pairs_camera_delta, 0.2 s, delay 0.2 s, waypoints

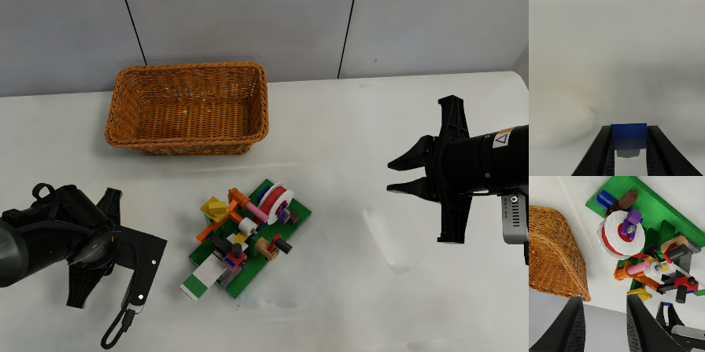R 170 2 522, -52 14 84, -10 97 -22, 22. L -244 119 640, -22 31 93, -20 92 -35, 17. Camera 684, 0 -52 -85

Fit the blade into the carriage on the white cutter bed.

R: position x=+0 y=-1 z=+0 rotation rx=+0.1 ry=+0.2 rz=+0.3 grip=-1 | L: position x=+52 y=+18 z=-47 rotation rx=+6.4 ry=+11.3 rz=-16.0 grip=-17
